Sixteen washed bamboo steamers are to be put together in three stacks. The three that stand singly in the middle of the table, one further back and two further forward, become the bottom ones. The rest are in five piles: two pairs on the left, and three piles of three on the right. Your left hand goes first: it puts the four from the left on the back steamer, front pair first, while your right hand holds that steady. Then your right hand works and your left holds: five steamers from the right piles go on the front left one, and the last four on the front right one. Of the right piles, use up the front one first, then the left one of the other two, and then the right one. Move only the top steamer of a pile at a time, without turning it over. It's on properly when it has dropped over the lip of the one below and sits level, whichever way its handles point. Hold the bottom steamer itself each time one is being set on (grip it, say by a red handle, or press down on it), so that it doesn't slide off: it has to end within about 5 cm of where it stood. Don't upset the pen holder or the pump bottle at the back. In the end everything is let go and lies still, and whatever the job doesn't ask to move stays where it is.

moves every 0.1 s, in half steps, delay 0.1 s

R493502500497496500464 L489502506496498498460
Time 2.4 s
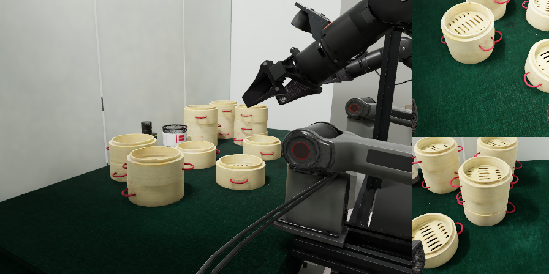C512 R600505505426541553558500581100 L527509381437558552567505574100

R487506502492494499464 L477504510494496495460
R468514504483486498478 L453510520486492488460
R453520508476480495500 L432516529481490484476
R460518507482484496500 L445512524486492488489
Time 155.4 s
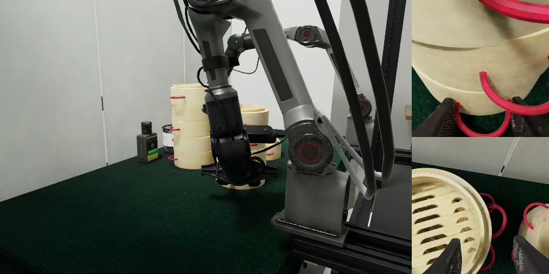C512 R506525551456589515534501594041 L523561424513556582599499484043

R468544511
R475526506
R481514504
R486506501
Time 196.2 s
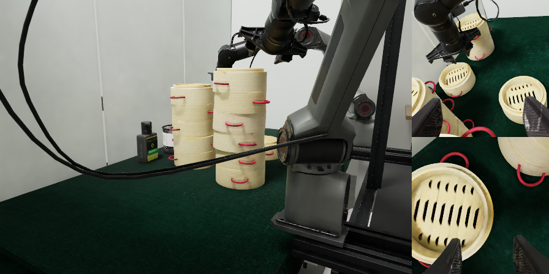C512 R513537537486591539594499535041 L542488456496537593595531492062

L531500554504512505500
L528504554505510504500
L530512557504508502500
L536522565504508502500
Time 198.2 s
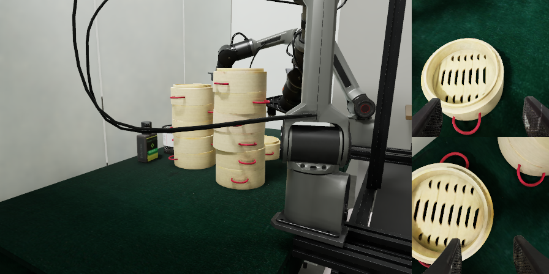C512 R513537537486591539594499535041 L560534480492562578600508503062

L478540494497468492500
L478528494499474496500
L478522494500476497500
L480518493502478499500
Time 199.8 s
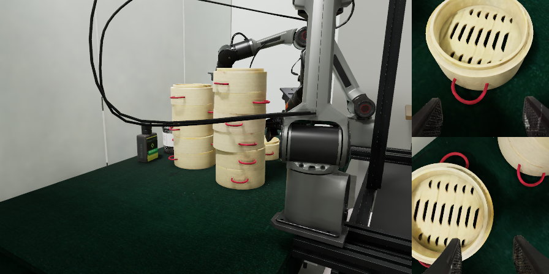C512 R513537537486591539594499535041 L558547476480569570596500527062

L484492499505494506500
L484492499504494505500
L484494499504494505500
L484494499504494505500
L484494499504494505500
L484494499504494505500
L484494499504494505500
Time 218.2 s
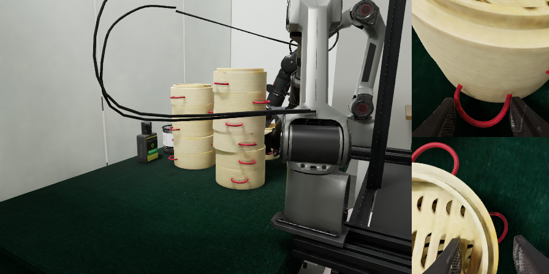C512 R554545516466594507524501597041 L552561482477568569595501530042

R486396521503504508500
R485396536505508506500
R483418560505514504500
R482436576507518502500
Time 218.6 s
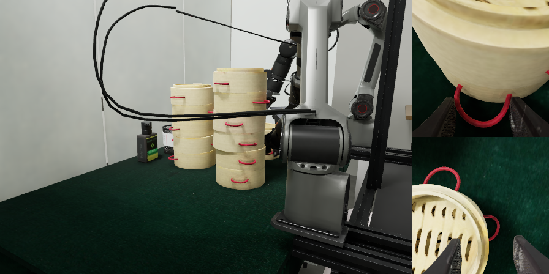C512 R552533518465593508527502596041 L552561482477568569595501530042

R482454579507518502500
R481466582506518501500
R480470587506518501500
R481470592507518502500
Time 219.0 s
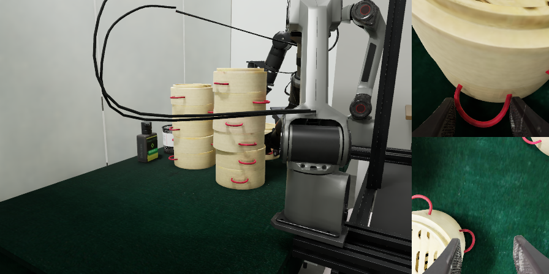C512 R549526530467594512536501593041 L552561482477568569595501530042

R481470594508518504500
R479470596506518505500
R480470593506518505500
R480468593506516505500
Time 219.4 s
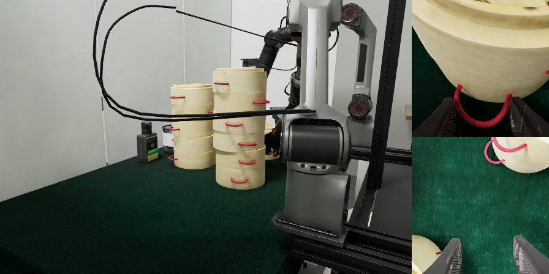C512 R546524546468593517547500588041 L552561482477568569595502530042

R480468593508516507500
R480466593508514507500
R481466594507514510500
R482466593507514510500
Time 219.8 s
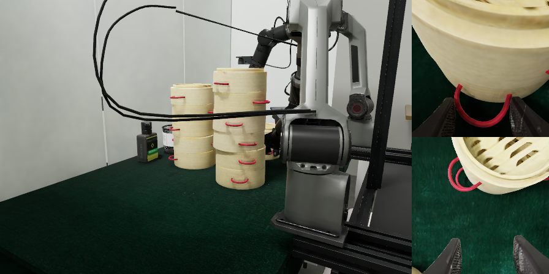C512 R542521561468593521554500584041 L552561482477568569595502530042

R483466590508514511500
R486472561507510510500
R487474552507508510500
R487474550506506508500
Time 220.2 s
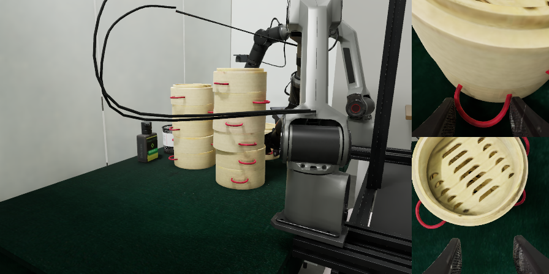C512 R540519571467591524559500581041 L552561482477568569595502530042

R488472551506506508500
R490472547506506508500
R492474539506506508500
R493476530508504507500
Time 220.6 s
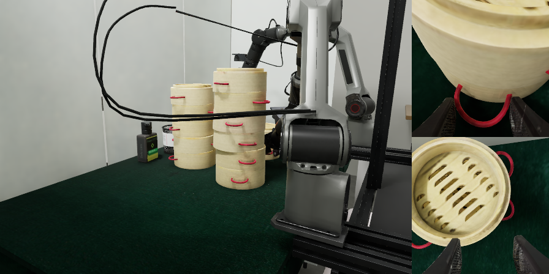C512 R539518578466590526561501579041 L552561482477568569595502530042

R493476528508504507500
R495476526508504507500
R495476526508504507500
R495476526506504508500
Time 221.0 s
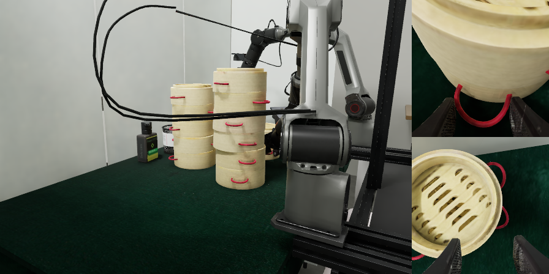C512 R538517582465590527562500578041 L552561482477568569596502530042

R496476525506504508500
R497478520505502506500
R497478512506502505500
R497478510505502504500
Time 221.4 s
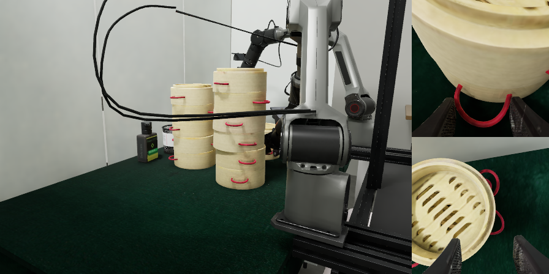C512 R538517584464589528563501577041 L552561482477568569596502530042

R498478507505502504500
R498478507505502504500
R498480507506502505500
R496480508506502505500
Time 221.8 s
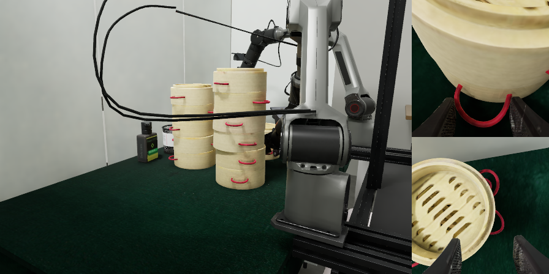C512 R538517584464589528563501577041 L552561482477568569596502530042

R496480508506502505500
R496480508506502505500
R496478508506502505500
R496480508506502505500
R496480508506502505500
R496480508506502505500
R496480508506502505500
R496480508506502505500
R496480508506502505500
R498482507505500504500
R498484504
R500488503
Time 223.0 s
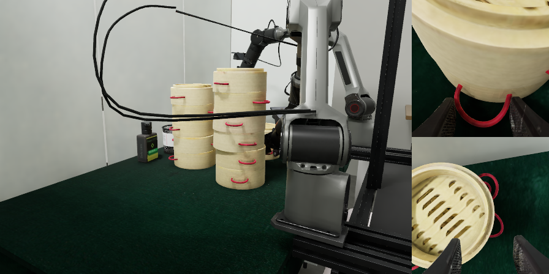C512 R537516585463588529563501577041 L552561482477568569596502530042

R501490502
R500490500
R500490500
R501490502
R501492502
R500492500
R500492500
R501492502
R500492500
R500492500
R496502505
R494512509
R484536519
R476560525
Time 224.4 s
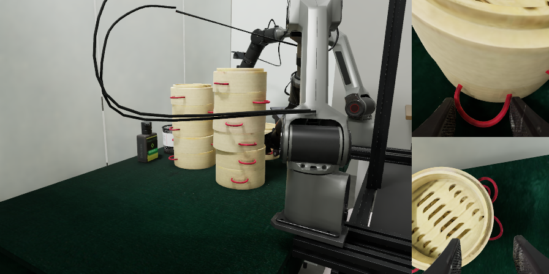C512 R537516585462588530563501577041 L552561482477568569596502530041

R474580529
R473586530
R476572525
R480558520
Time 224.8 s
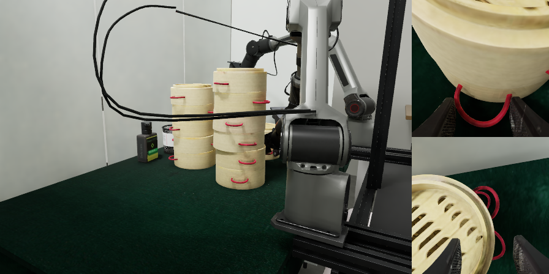C512 R533530590463588530564501577041 L552561482477568569596502530041

R485536514
R487520510
R492510506
R495506504
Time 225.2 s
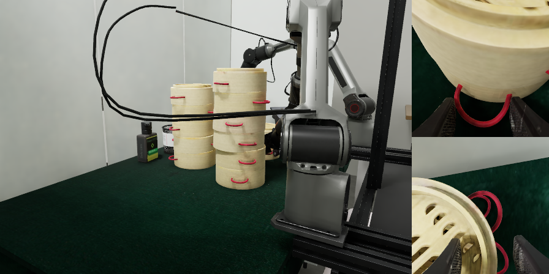C512 R531534592463588530564501577041 L552561482477568569596502530041

R496504501501500502460
R496504501500500500460
R497504500500500500473
R499506498499500498487
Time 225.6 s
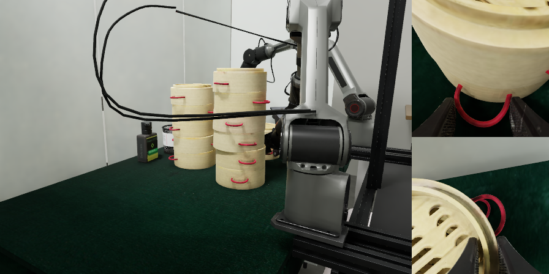C512 R531534592463588531564500577015 L552561482477568569596502530041

R499506498500500500487
R500506500499500498487
R502500499
R505494496
R505478494
R507462492
R506444488499502498490
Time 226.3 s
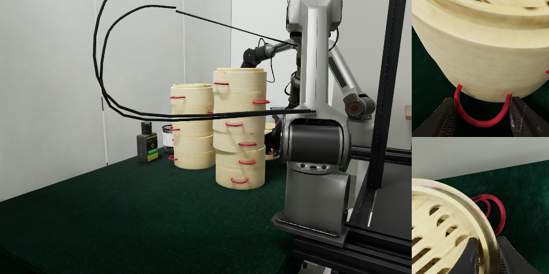C512 R531533592464588529564501577015 L552561482477568569596502530041

R503426488498506501490
R509426466500512503490
R516434441498518501490
R513456448500514500490
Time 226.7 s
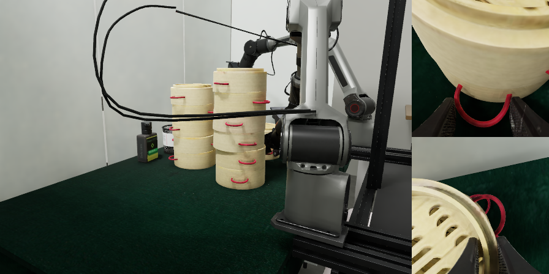C512 R533523588464588531568502573014 L552561482477568569596502530041

R517472440502510499490
R523482430503506498490
R525482424503506498490
R524476422506504501490
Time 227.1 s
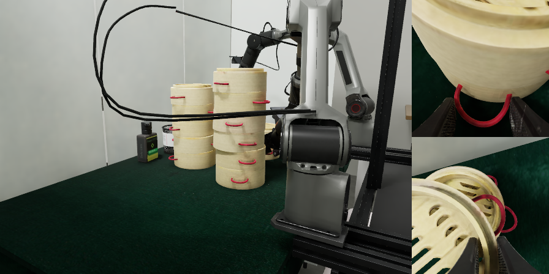C512 R536520578468589532572501570014 L552561482477568569596502530041

R524474422507500502490
R527476420508498501490
R516482445507498502490
R519484446504504502490
